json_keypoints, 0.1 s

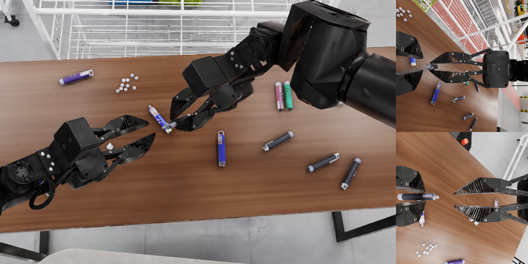R 446 -27 127, -17 56 -81, 87 46 14, 14. L 417 30 157, 48 -72 -50, -87 -47 -15, 18. Camera 145 -10 901, 34 -6 -94, -6 -100 5
{"right": {"points": [466.6, -95.1, 223.8, 431.4, -35.4, 124.4, 461.1, -19.6, 129.2]}, "left": {"points": [359.8, 117.4, 216.3, 400.3, 21.4, 153.7, 433.7, 39.5, 159.3]}}

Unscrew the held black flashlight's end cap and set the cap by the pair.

{"right": {"points": [468.0, -98.1, 222.9, 439.5, -34.7, 124.5, 457.0, -25.4, 127.5]}, "left": {"points": [363.1, 110.1, 214.5, 403.2, 13.8, 152.1, 436.8, 32.8, 156.5]}}
